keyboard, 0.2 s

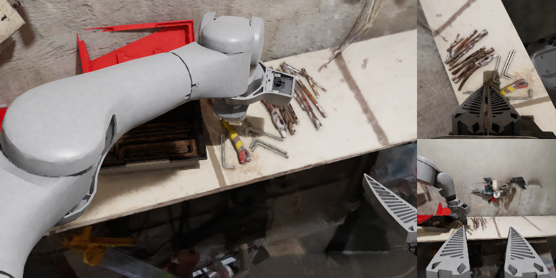R 286 655 335, -18 34 92, 98 -1 19, 119. L 59 858 569, 7 96 27, -15 28 -95, 4. Camera 874, 0 86 52, 100 0 0

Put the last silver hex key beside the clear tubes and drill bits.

L> x4
